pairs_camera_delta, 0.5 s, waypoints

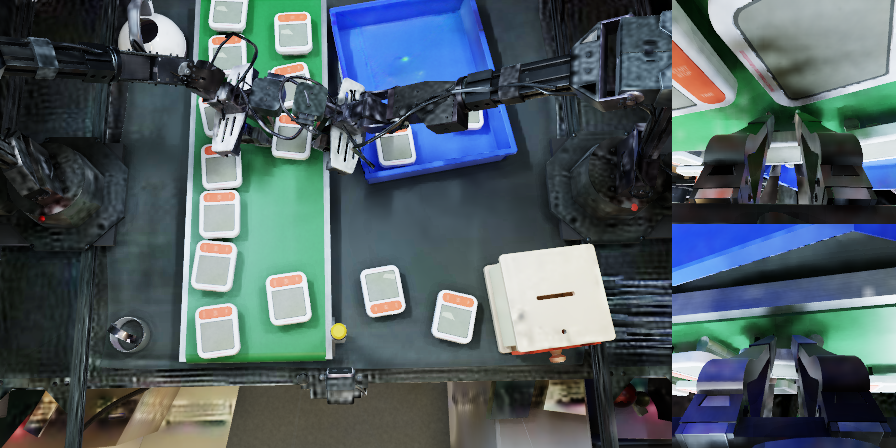R -33 -144 990, -61 9 79, -15 96 -23, 11. L -114 -152 999, 53 32 79, 18 -95 26, 15. Camera 989, 0 -24 -97

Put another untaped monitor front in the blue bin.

R: position x=+19 y=-31 z=-59 rotation rx=+0.1 ry=-1.5 rz=-3.1 grip=-1 | L: position x=+33 y=-30 z=-65 rotation rx=+0.6 ry=+3.2 rz=-4.5 grip=-1
